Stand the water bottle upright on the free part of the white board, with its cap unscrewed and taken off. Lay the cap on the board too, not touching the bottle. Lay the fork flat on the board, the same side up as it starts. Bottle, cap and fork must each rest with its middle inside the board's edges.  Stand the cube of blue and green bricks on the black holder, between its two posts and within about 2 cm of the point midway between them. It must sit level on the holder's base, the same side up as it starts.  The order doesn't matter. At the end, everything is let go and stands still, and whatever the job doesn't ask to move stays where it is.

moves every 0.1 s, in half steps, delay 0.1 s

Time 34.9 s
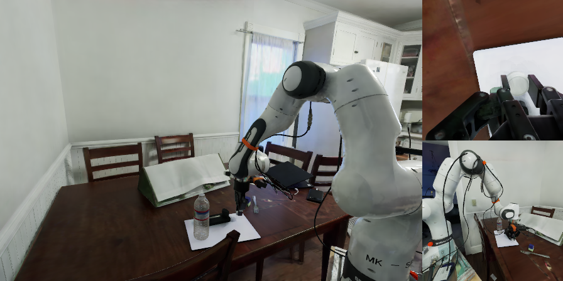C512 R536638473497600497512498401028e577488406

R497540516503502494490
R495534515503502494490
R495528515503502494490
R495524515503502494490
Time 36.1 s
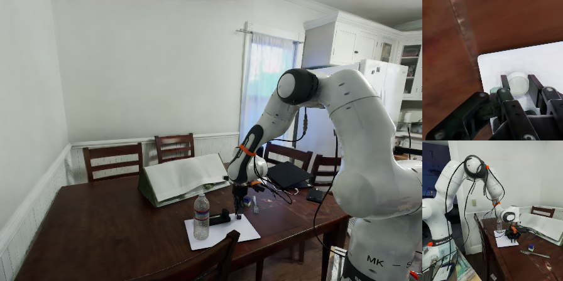C512 R535644475499600498511498401028e575492409

hold
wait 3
R502498498500500500528
R502498498500500500528
R502498498500500500528
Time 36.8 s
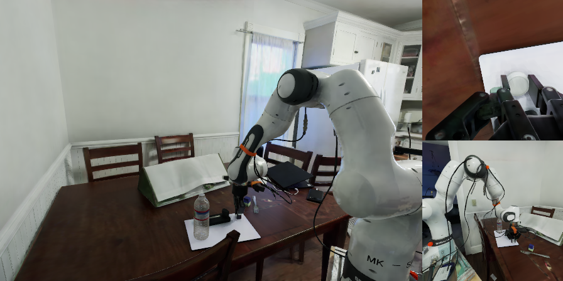C512 R535644475499600499511499401036e575492409

R502498498500500500520
R502498498500500500510
hold
hold
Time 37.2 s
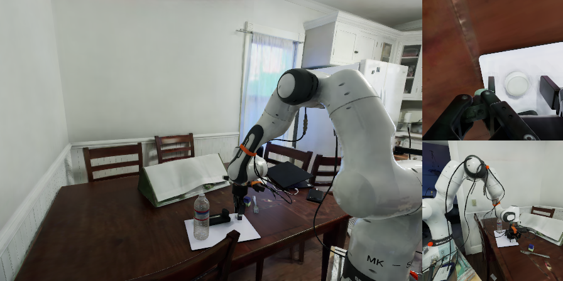C512 R535644475499600499511499401056e575492409

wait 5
R502474498
R502450498
R512424522500518500512
R526406541498534500512
R537414557496542499509
R541430570496544501500
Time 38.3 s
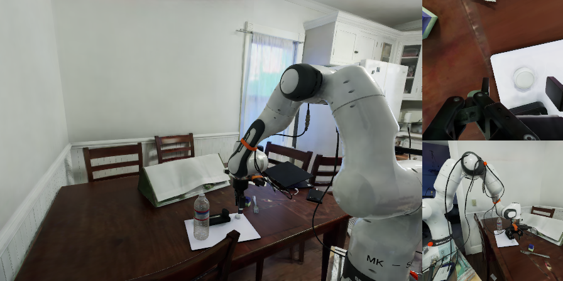C512 R537636480499600501502501400068e576489407

R539452571496540501500
R534472573494540501500
R532484576493540503500
R526492577493538503500
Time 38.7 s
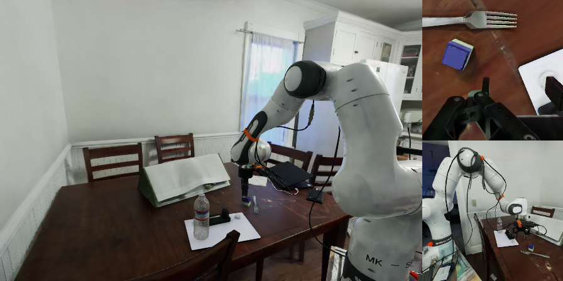C512 R545627491500600502482502402067e579487406

R525506581493540505500
R522516577493540505500
R517522570493536505500
R507534554493534505500
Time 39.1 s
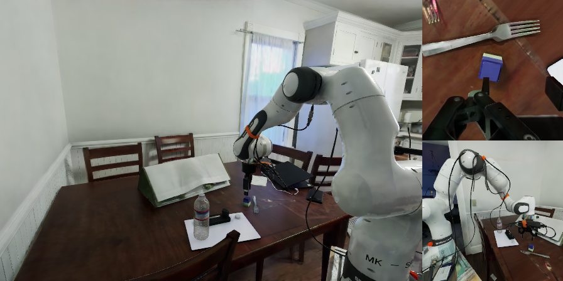C512 R551625504500600503461503408067e579492410

R500540538493530505500
R494542525493526505500
R491538519493520503500
R489528514493516503500
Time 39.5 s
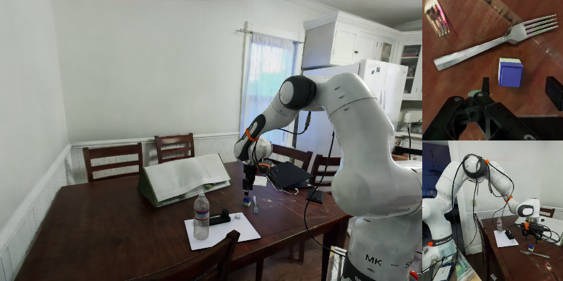C512 R553630508500600502451502413067e579496413

R488524510493510503500
R487524506493506503500
R486524502493504503500
R486526500493502503500
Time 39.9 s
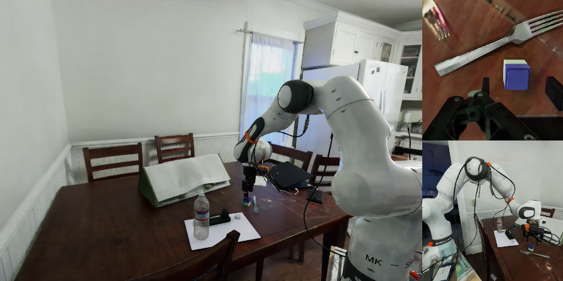C512 R553633509500600502447502415067e579499415

R486524500495502503500
R486518500495502503500
R488512502
R487508504
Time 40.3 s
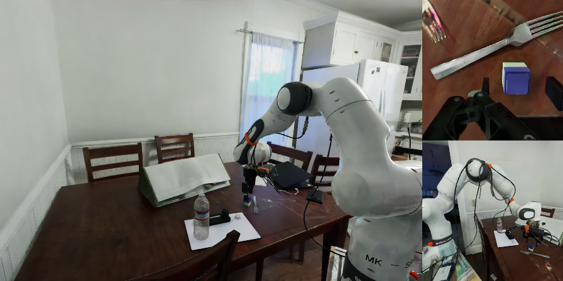C512 R553635509500600501447501415067e579500416

R487506504
R487508504
R488508502
R489508502
R492506501
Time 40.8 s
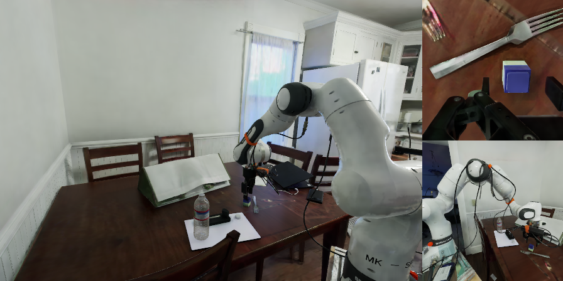C512 R552635509500600501446501416067e578500416

R492506501
R492504501
R492504501
R492504501
R492506499
R492506499
R494506499
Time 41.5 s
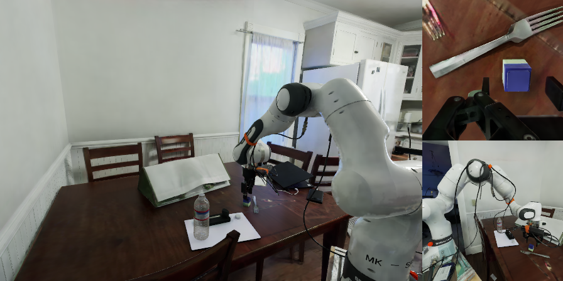C512 R552635510499600501446500416067e578501417

R496504499
R496502499
hold
R496502497
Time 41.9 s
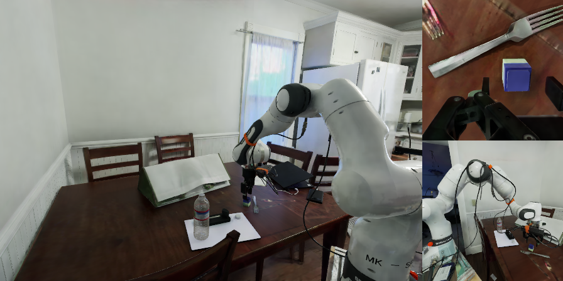C512 R552636510499600501446500416067e578501417

hold
hold
hold
hold
hold
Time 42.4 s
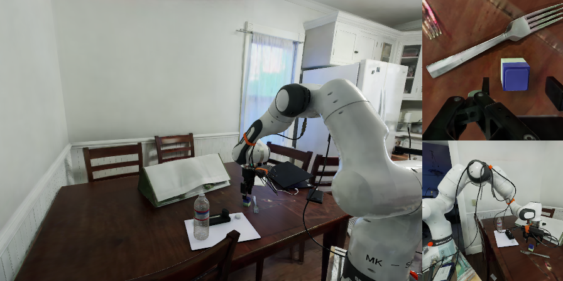C512 R551636509499600500445499416067e578501417

hold
hold
hold
hold
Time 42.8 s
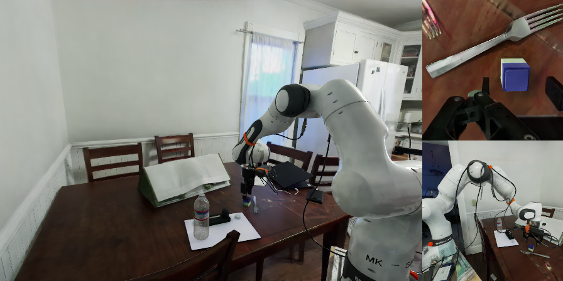C512 R551636509499600500446499416067e578501417

R500506500
R500514498
R500532500
R500548500
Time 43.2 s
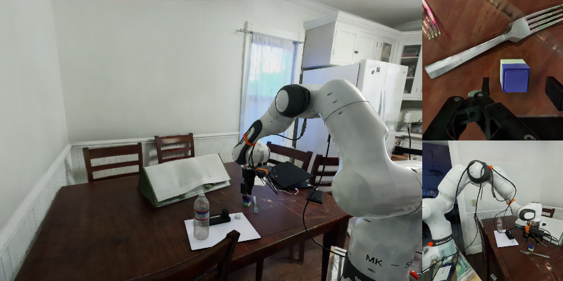C512 R551637509499600499446499416067e578502417

R499548504502500500488
R499542508504500501488
R498526512504500501460
R498512512506500501460
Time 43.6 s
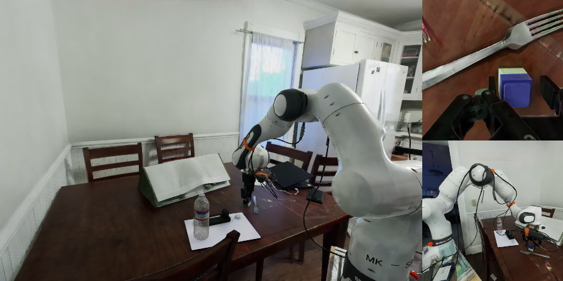C512 R552643508499600497446497416054e577505419

R498504512506500501460
R496500510506500501460
R496500510506500501467
R499500508506500501468
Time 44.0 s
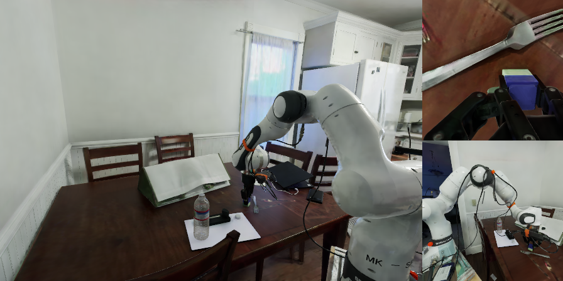C512 R552644508499600497446497416032e577506420

R499500508506500501468
R499500508504500501468
R499500508
R499500508
R499502506
R499502506
R497476504504496501490
R496448501504492501490
R475428480504478501490
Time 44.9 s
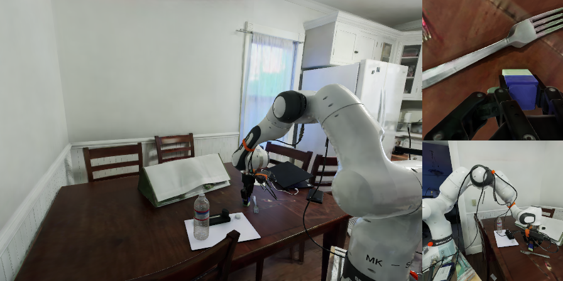C512 R551643509499600498447498415032e577506419

R455414454502464500490
R441418427500460500490
R438428411498458498490
R446442408498462498490
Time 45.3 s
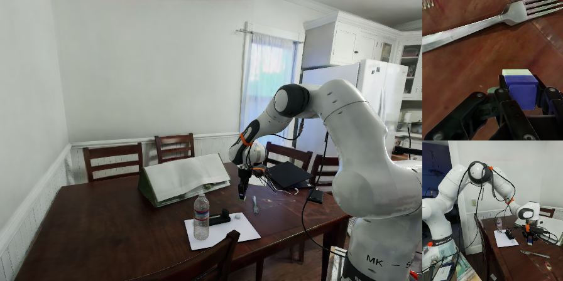C512 R544635507497600500460499408032e576501416

R453452407499462496490
R454458409501462496490
R458462414501464496490
R454462413502462498490
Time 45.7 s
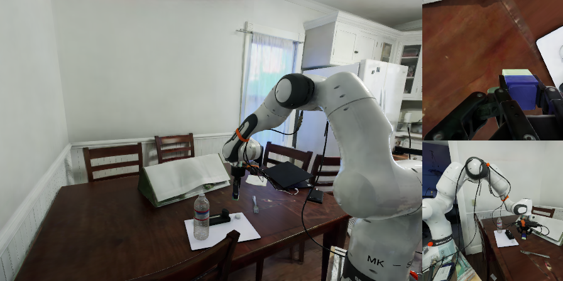C512 R534629497498600498478498403032e574494411

R451464415502462498490
R453466419502464498490
R451468419504462499490
R449472418505462497490
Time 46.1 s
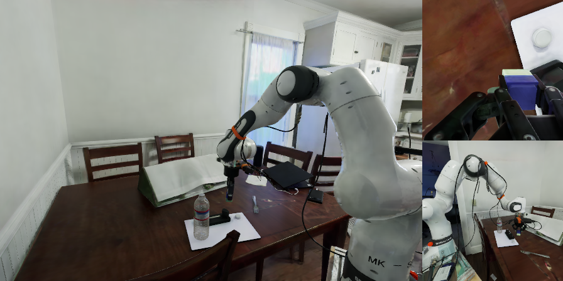C512 R524626487498600497495497400032e573490407

R452474421505462497490
R450480421504462499490
R448486420506460499490
R455490430506464499490
